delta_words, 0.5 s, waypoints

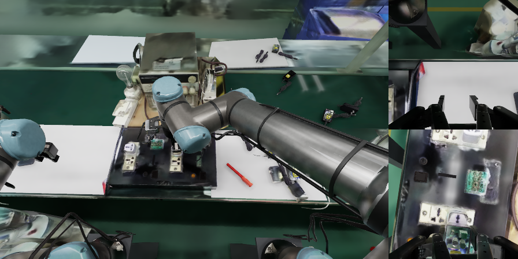R -67 624 313, 0 100 0, -11 0 99, 44. L -487 548 227, -1 100 0, -100 -1 3, 46. Camera 755, 0 85 53, 100 0 0

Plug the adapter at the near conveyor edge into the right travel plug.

R down 5 tipaway 0 close 40 L tipaway 0 close 1
